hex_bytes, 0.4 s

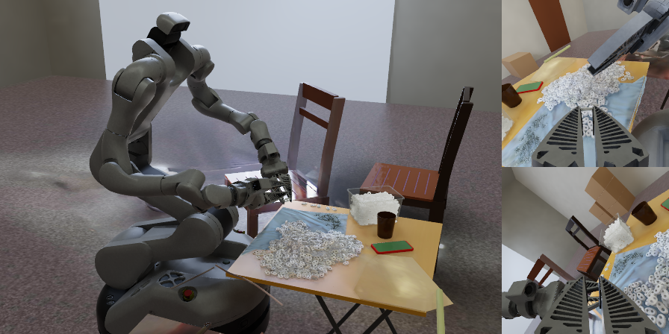R 108 693 1674, 71 20 68, 30 79 -54, 22. L 128 755 1734, 29 52 -81, -96 21 -21, 20. Base. Camera 854, 0 34 94, 100 0 0

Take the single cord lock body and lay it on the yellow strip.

7E77FB7F77F97F280ECD0800800800800800800DC7800800800
